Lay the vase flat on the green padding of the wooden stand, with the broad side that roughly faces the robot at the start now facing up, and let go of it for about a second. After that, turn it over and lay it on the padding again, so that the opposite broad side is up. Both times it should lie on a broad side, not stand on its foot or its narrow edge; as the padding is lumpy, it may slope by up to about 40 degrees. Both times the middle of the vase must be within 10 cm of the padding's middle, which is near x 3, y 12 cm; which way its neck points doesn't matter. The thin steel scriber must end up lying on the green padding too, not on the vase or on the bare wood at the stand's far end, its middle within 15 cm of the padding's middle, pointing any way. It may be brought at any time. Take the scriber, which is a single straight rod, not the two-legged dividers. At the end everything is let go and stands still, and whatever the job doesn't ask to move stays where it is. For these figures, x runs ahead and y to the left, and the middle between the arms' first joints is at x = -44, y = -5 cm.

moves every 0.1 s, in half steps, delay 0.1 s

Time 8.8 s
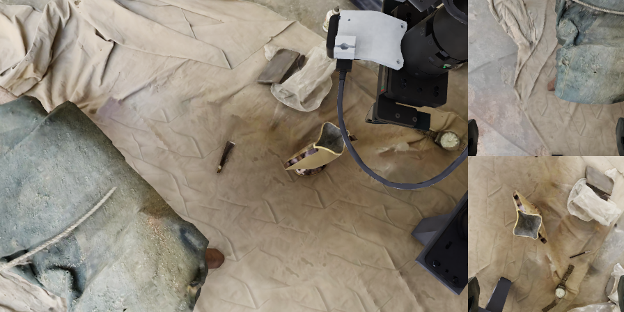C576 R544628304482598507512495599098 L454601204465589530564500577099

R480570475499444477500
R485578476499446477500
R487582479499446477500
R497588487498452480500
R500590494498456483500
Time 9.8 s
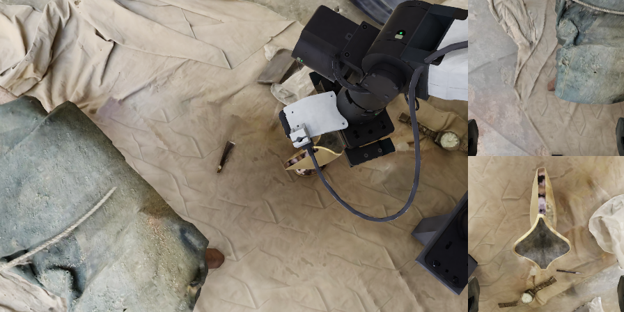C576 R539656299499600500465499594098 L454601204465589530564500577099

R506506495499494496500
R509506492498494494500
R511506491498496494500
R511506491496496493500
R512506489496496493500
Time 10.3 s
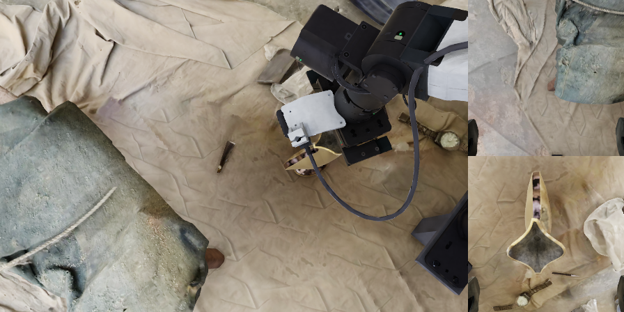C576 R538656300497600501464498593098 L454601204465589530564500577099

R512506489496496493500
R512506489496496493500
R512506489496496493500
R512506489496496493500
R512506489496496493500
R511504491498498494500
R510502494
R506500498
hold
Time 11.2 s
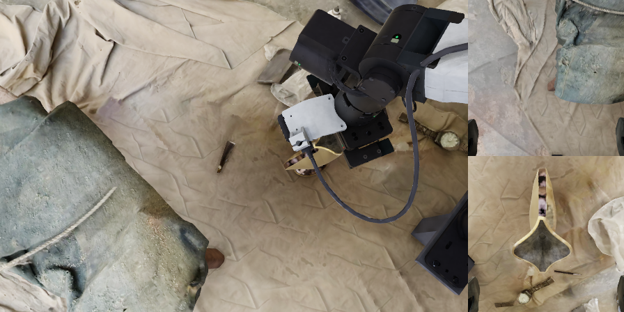C576 R539657299500600500463500593098 L454601204465589530564500577099

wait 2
R503516497
R505532496
R505554496
R497568500500504503500
R491576505502504506495
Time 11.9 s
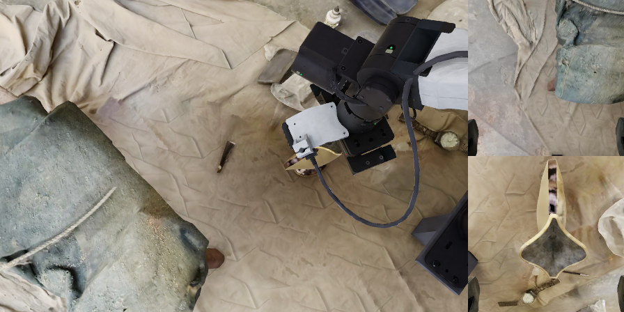C576 R542663297503600498463503593098 L454601204465589530564500577099

R484578509504504507495
R479572513505502509491
R475568514506502510494
R475556514506502510493
R477548513506504510500
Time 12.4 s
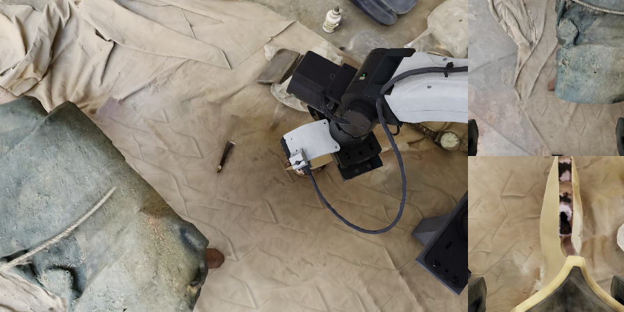C576 R543678296505600497463504593087 L454601204465589530564500577099

R479536513506504510494
R481530512505502509500
R484518509504502507460
R485510508504502507460
R490504506502504506460
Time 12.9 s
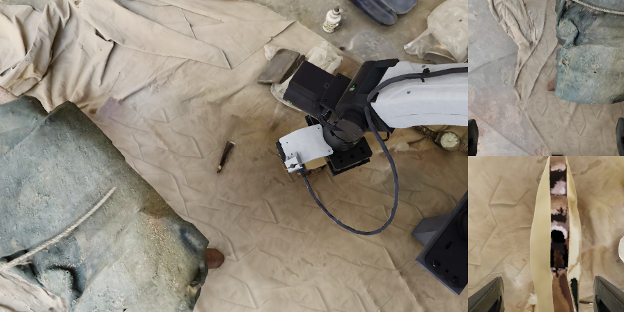C576 R541685298502600500463501593054 L454601204465589530564500577099

R498504494497504503460
R501504492496502501466
R499504496498502501470
R499504496498502501470
R499506496498504501470
R499486496
R499468496
R500438497
R499408496
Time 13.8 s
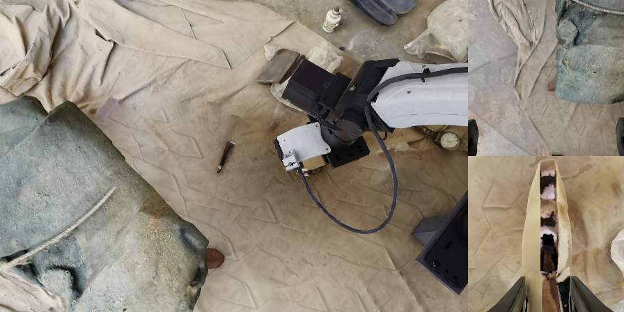C576 R541685298502600500463500593031 L454601204465589530564500577099

R493380501
R481366509504504510490
R480398510505504512490
R487432503502502509490
R496462498
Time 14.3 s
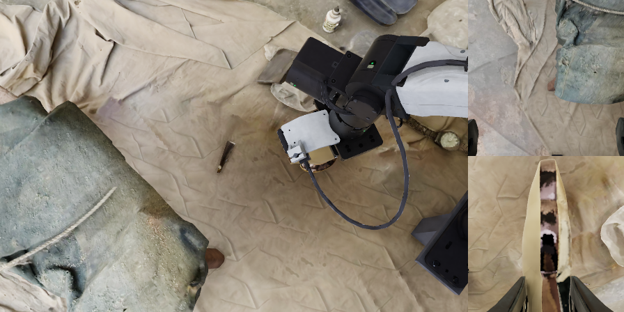C576 R541670298502600500463501593031 L454601204465589530564500577099

R496468498
R487468503502504509490
R483470507504504510490
R481470509505504512490
R481470509505502512490
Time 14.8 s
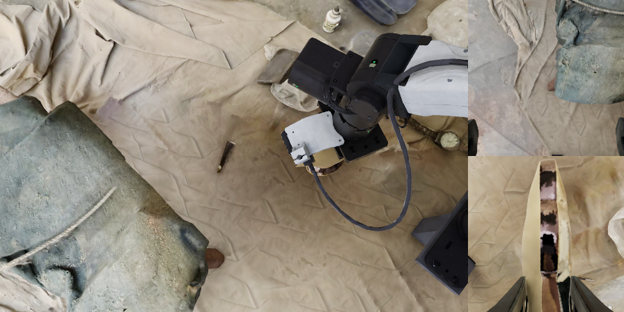C576 R543669297505600498463504593031 L454601204465589530564500577099

R473442505504508523490
R464412505505514536490
R453368501505522554490
R441334499504528568490
R432314498504532577490
R429308498502534581490
R427310495499534584490
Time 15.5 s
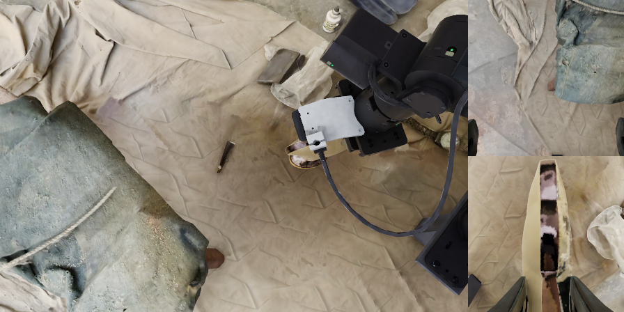C576 R539650295480598502474493596031 L454601204465589530564500577099

R425310494496534586490
R418310495489534587490
R410304494484534591490
R403308495474532592490
R397306495471528595490
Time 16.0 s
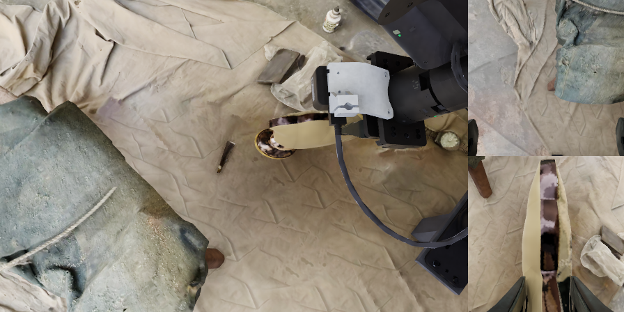C576 R532628292451587503498495600031 L454601204465589530564500577099

R393312493466524594490
R390312493461520595490
R390318490457516594490
R392322489453512592490
R393332487450506589490
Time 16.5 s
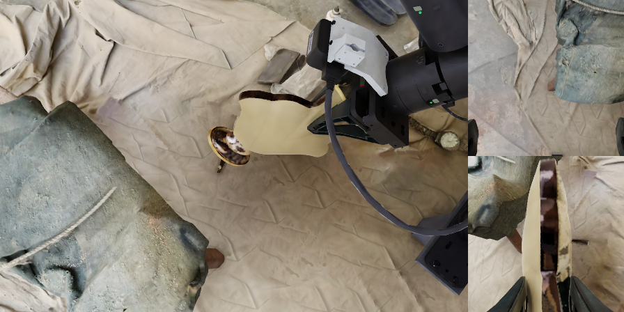C576 R521617290430572494518525595031 L454601204465589530564500577099

R395346486448502586490
R396360482444498581490
R398362478443496577490
R394356473444494576490
R390348466446490574490
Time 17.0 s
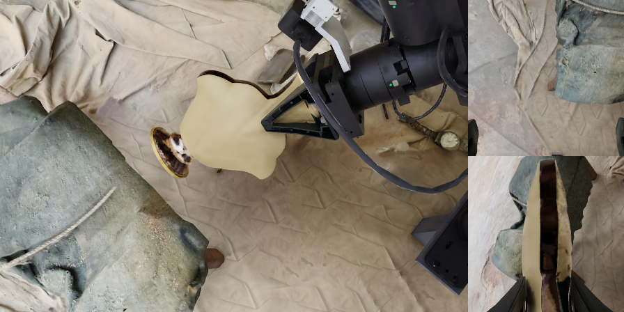C576 R507614288416551482524565572031 L454601204465589530564500577099

R386348462446488572490
R385350460445486567490
R381360458447484558490
R378366455447480549490
R378372455450478544490
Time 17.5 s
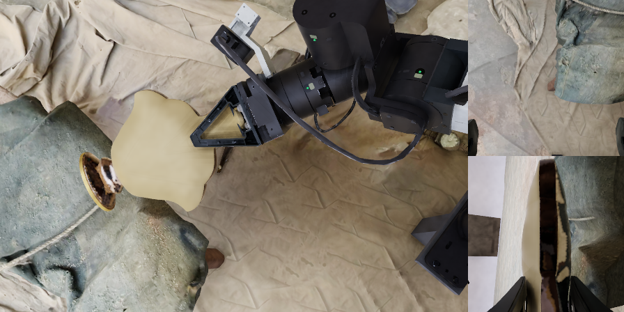C576 R487619282412536468525591534031 L454601204465589530564500577099

R378364458455476545490
R395366465464478550490
R410376467472478554490
R438390475485480556490
R456402480496482559490
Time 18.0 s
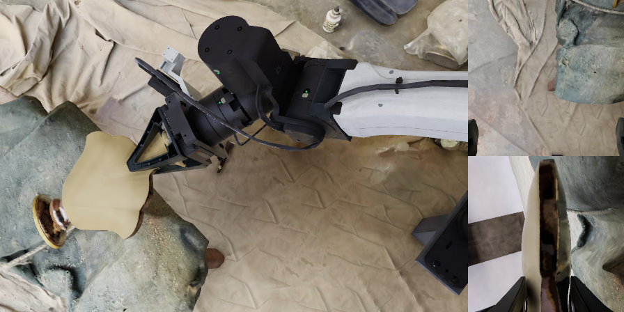C576 R468631277416531455535594500031 L454601204465589530564500577099

R471406485504484563490
R479418489511486565490
R486432491512488559490
R488442492512490553490
R488450495513492548490
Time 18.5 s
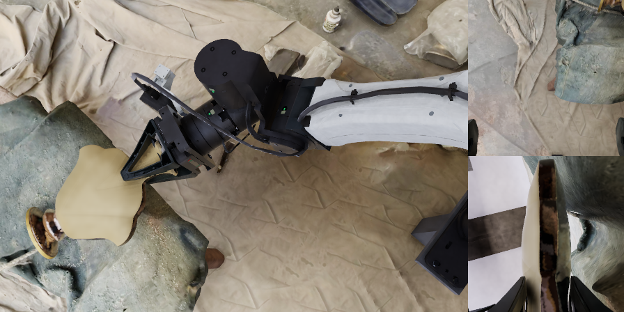C576 R465637275416522451527596496031 L454601204465589530564500577099

R489460496513494542490
R487468498510494536490
R489478499509496532490
R490486501508498527490
R492494499508500525490
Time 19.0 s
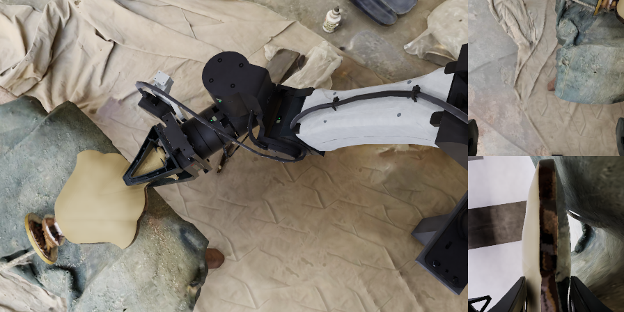C576 R464640274416515448518598499031 L454601204465589530564500577099

R493498501506500522490
R493502501505500517490
R491504502503502513490
R493506504501502510490
R494504505501504507490
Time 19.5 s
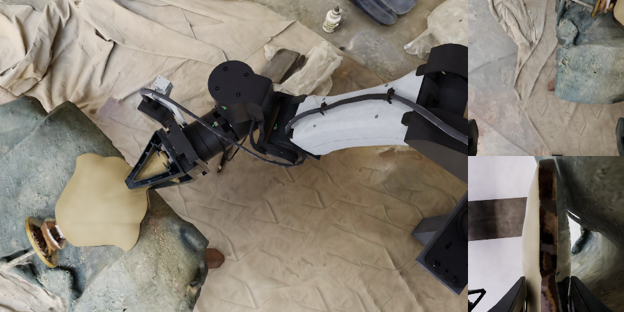C576 R464643274416510447511599502031 L454601204465589530564500577099

R493504504501504507490
R493502504500504503530
R493504504500504503530
R493500504500504503540
R494488502501502507532
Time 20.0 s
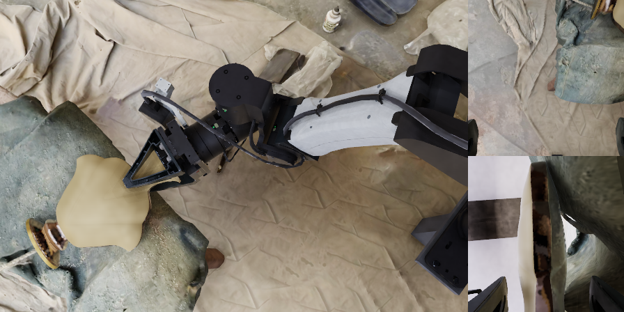C576 R464645274416510447511599502062 L454601204465589530564500577099

R494480502501502507524
R495478504501502507509
R495478504501502507500
R494476502502502509500
R494474502502502511500
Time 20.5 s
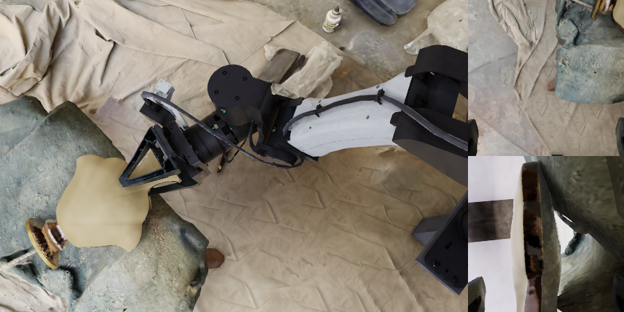C576 R464646274416511447513599501089 L454601204465589530564500577099

R494474502502502511500
R494472502502502511500
R494472502502502511500
R494472502502502511500
R494472502502502511500
R494472502502502511500
R494472502503502513500
R494472502503502513500
R496474501505500512500
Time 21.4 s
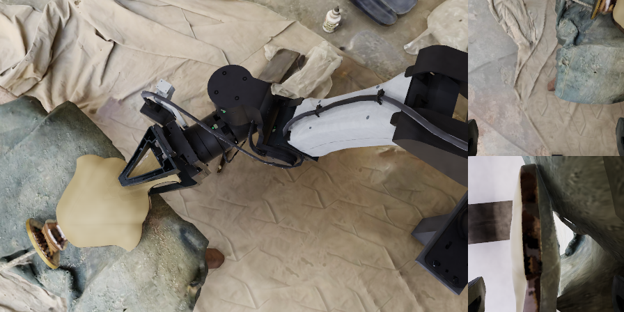C576 R464646274416511448513599501089 L454601204465589530564500577099

R496476501504500510500
R496476501504500510500
R496476501504500510500
R496476501504500510500
R496476501504500510500
R497476503504500510500
R497478503502500509500
R497482500501500507500
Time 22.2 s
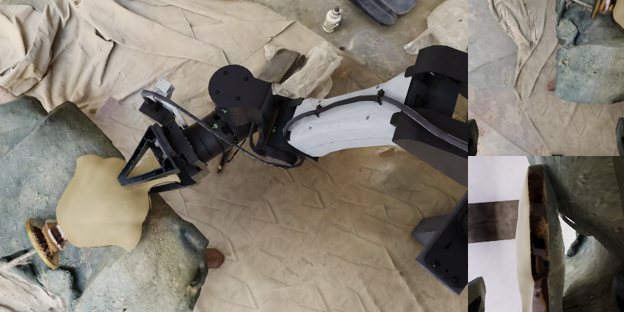C576 R464645274415510448511599501089 L454601204465589530564500577099

R498484501502500506500
R498486501
R498488501
R498488501
R498488501
R507486499502496509500
R514486498503492513500
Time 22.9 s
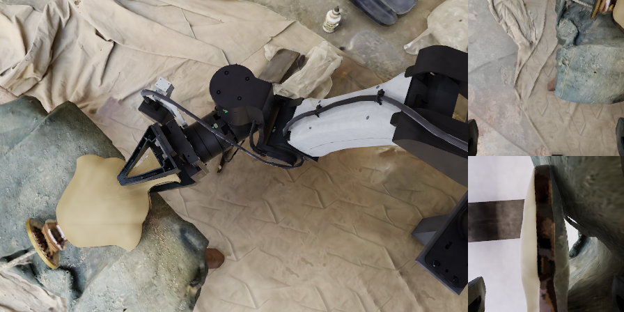C576 R464644274415509448510600502090 L454601204465589530564500577099

R514490498504494510500
R513498497501494504500
R511506498
R510506499
R508506501500498500460
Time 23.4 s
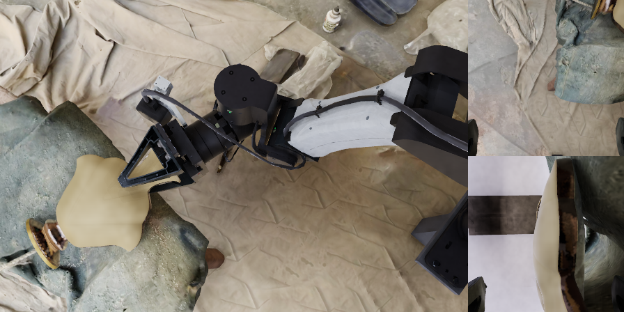C576 R464642273416506446504600504090 L454601204465589530564500577099

R508506501500498500460
R508508501499498498460
R508508501499498498460
R507502502500498500460
R503492503502498506471
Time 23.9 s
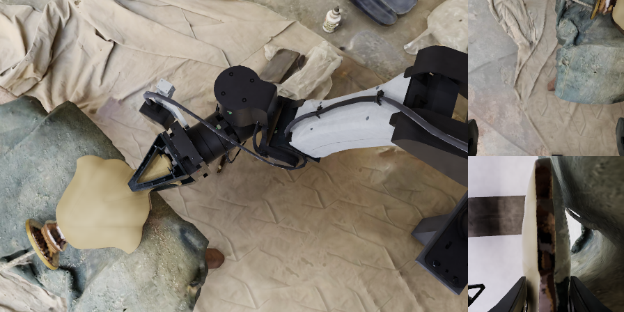C576 R465644273416507446507600502030 L454601204465589530564500577099

R503492503502498506471
R503492503502498506471
R503492503502498506490
R503492503502498506490
R503492503502498506490
R503492503502498506490
R504492502502498506490
R504492502502498506490
R504492502502498506490
R504492502502498506490
R504492502502498506490
R504492502502498506490
R501492502502498506490
R500494500504498505490
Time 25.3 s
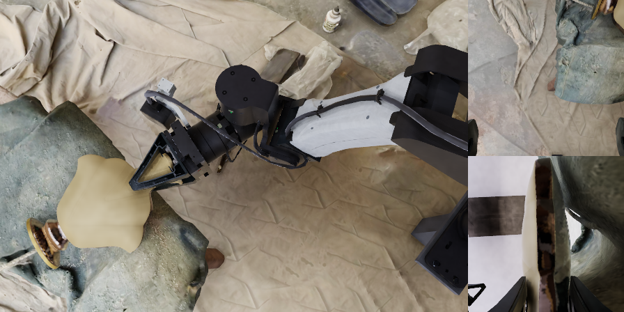C576 R465644273416507446507600502030 L454601204465589530564500577099

R499494498
R499494498
R499446498
R499400498
R499354498
R496312498502498509490
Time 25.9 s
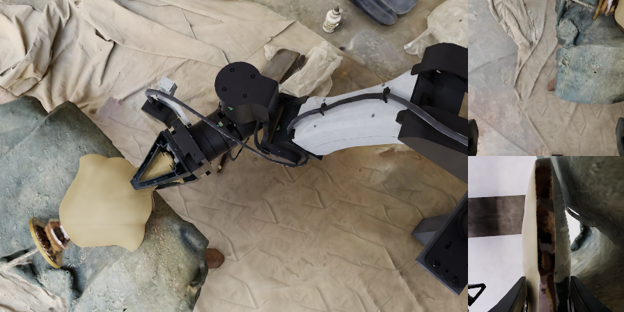C576 R466643274417510446511599501030 L454601204465589530564500577099

R490280498514500522490
R489270496524500530490
R493298495547500541490
R498330494565500549490
R499382493594498564490
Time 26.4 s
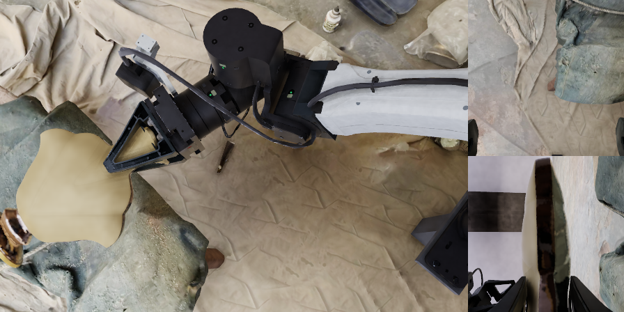C576 R464615275417509446502599513030 L454601204465589530564500577099

R499416496617498578490
R499436496633498591490
R497436497644496600490
R497434497651496605490
R497438497653494605490
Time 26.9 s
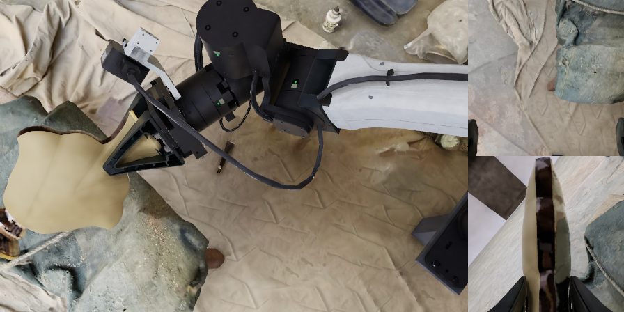C576 R464613275416512447465563569030 L454601204465589530564500577099

R496442495653494605490
R498446494655494603490
R496456493654492602490
R496462493655492601490
R495468491655492601490
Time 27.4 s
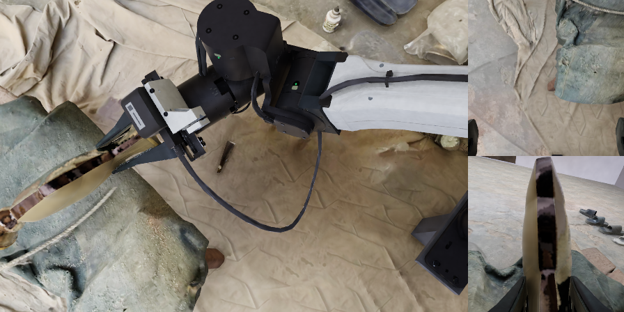C576 R464615277414513450449466579030 L454601204465589530564500577099

R492478491654492599490
R491490489636492588490
R489500491618494577490
R488514492585496561490
R486526493558498545490
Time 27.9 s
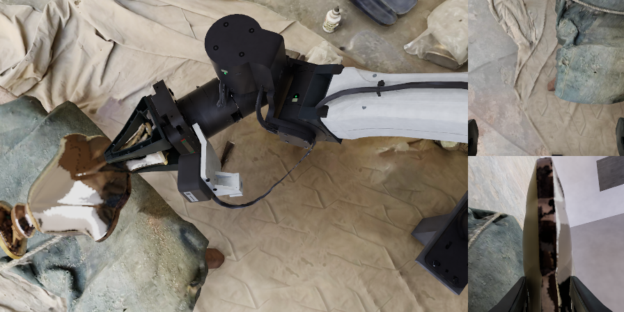C576 R464622276413513452476405518030 L454601204465589530564500577099

R486524493536500532490
R486516493522502526490
R488502492514502522490
R486494493509502522490
R485494492507502520490
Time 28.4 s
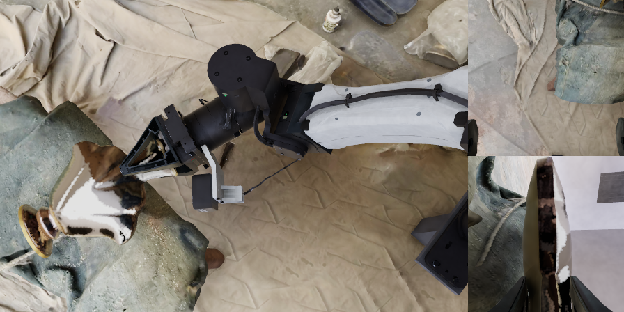C576 R465636276413515453483401500030 L454601204465589530564500577099

R486496491505502517490
R488498492503502516490
R488500492502504514490
R488506492501504510490
R489512494498504507490
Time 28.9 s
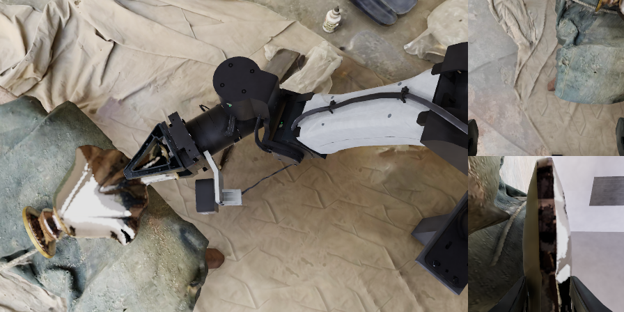C576 R464641276413510452490401497030 L454601204465589530564500577099

R489514494
R489516494
R489514494495506497490
R490514495495506494490
R490512495493506492531
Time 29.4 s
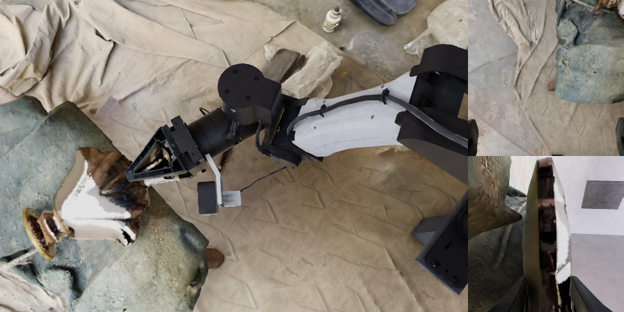C576 R464642276413506452495400495030 L454601204465589530564500577099

R490514495493506492531
R490512495493506492540
R490518495492506488531
R490520495491506484524
R492526494488506481509
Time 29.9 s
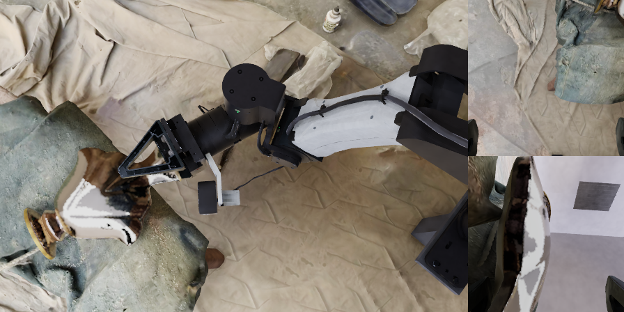C576 R464639276412502452502400492085 L454601204465589530564500577099

R492530494489506478500
R492530494489506478500
R492530494489506478500
R492530494489504478500
R492530494489504478500
R492530494489504478500
R492530494489506478500
R492530494489506478500
R493530495489504478500
R493530495489504478500
R493530495489504478500
R493530495489506478500
R493528495489506478500
R492528497489506478500
R493528495489504478500
R493528495489504478500
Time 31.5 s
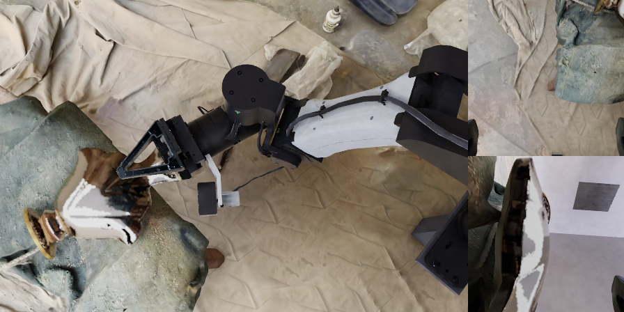C576 R464639276412502452501400492090 L454601204465589530564500577099

R493528495488504481500
R493526498488504481500
R493526495488504481500
R493526495488504481500
R493526498488504481500
R495526497488504481500
R493526495488504481500
R493526495488504481500
R493526495488504481500
R495534497488504481500
R495542497488504481500
R495548497488504481509
R495556497491504481509
R496556498491504481505
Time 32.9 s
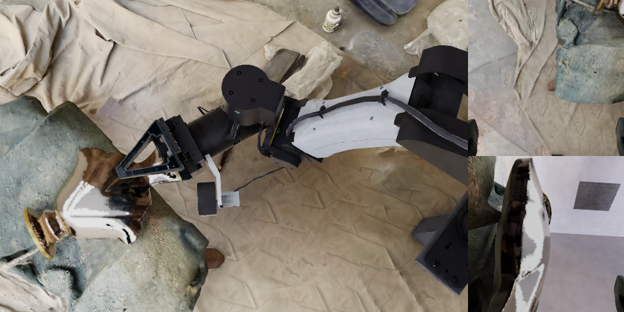C576 R464639276412502452501400493095 L454601204465589530564500577099

R496556498490504480500
R515548508491504481500
R533544519491504481500
R563542532491504481500
R583532546491504484500
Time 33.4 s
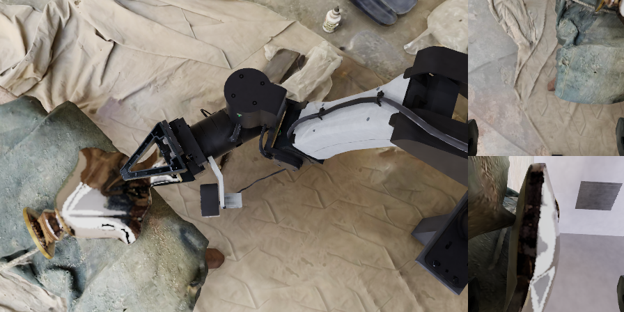C576 R466643276412504452499400494097 L454601204465589530564500577099

R596512551492504488500
R598498547493502492500
R598506539487510485496
R597520535477520477500
R589530528469528471493
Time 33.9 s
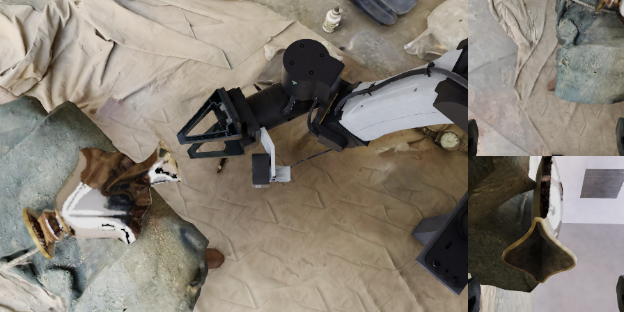C576 R484643288409506458495400497095 L454601204465589530564500577099

R578536528464534468495
R566540533461540468493
R561544537460544466495
R574554544452556460489
R586564552444568451491
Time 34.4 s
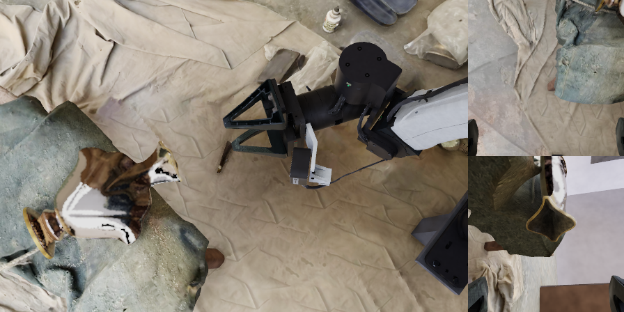C576 R499645292404511475485402514084 L454601204465589530564500577099

R601574557434578446487
R607586561429584443491
R615602561423588443487
R622616557419590444492
R630624551414592448489
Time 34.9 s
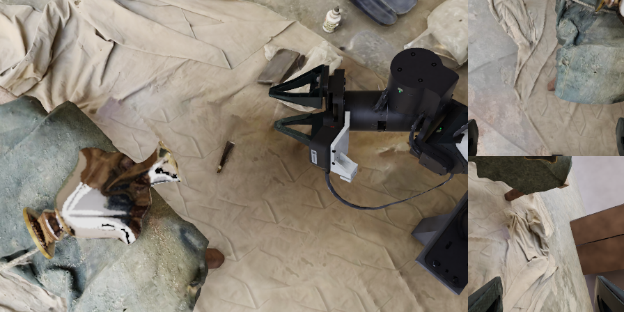C576 R515647304405527514482414548064 L454601204465589530564500577099

R634628547412592452493
R638630541412594458490
R640628534412594460494
R640624526414596466492
R636618521418596471495
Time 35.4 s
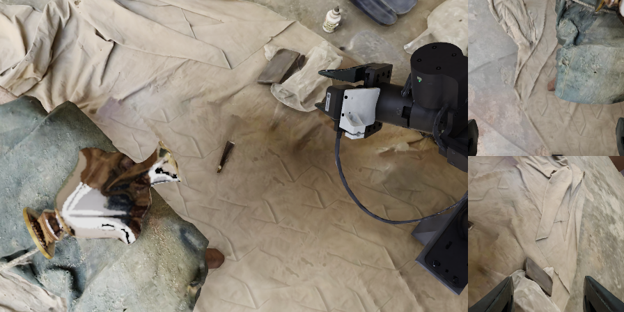C576 R536660316428555543507444583049 L454601204465589530564500577099

R630606521422598478493
R626598522426600483500
R625596521429600486494
R624594516431600489500
R620594512434600492495
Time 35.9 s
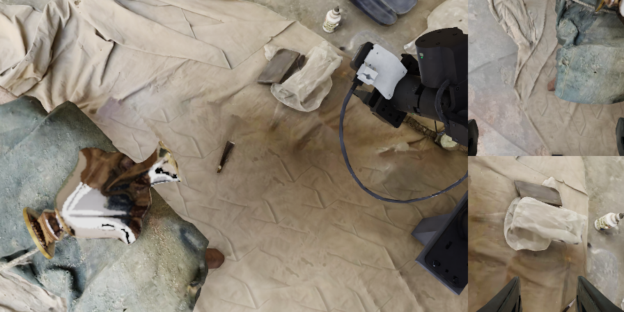C576 R557675326460577549554476581039 L454601204465589530564500577099

R617592509435600493500
R610592504437596495495
R606590500438592493500
R590592487445578492500
R575594476451564493500
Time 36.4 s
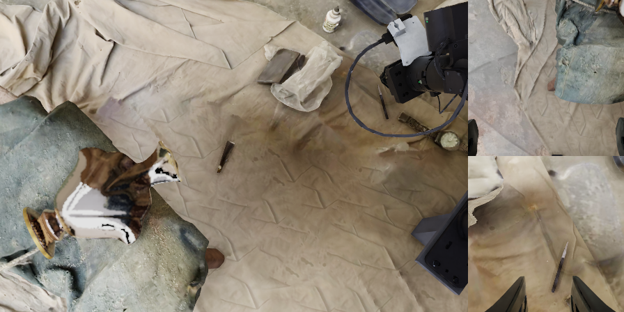C576 R576689336485591538591498541032 L454601204465589530564500577099

R551596461462542493500
R532594458471526494500
R519564462479514494500
R516538470485508495500
R514516474489506494500
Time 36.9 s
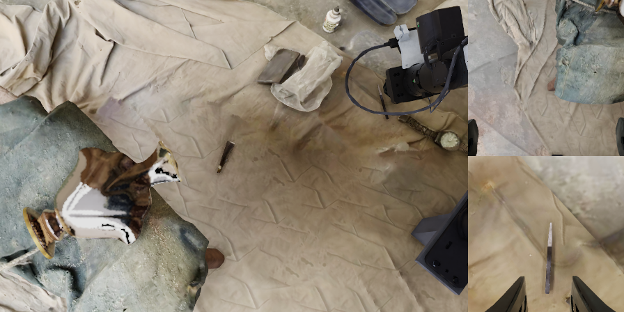C576 R581704335492596527597502522032 L454601204465589530564500577099

R516516470486506493500
R516518464483506493500
R518518460483506493500
R518520460482506492500
R518520457481506493500
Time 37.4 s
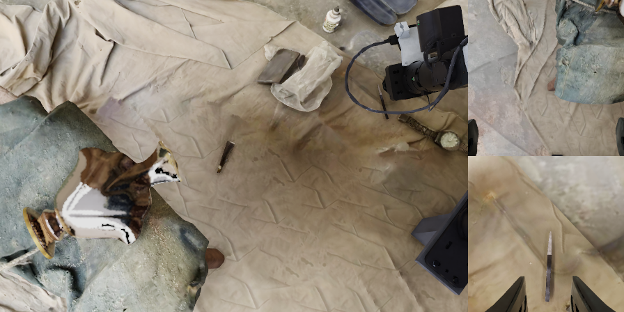C576 R581703337491595530598502522032 L454601204465589530564500577099

R518520457481506493500
R518520457481506493500
R518520457481506493500
R518520457481506493500
R518520457481506493500
R518520457481504493500
R514518461483502493500
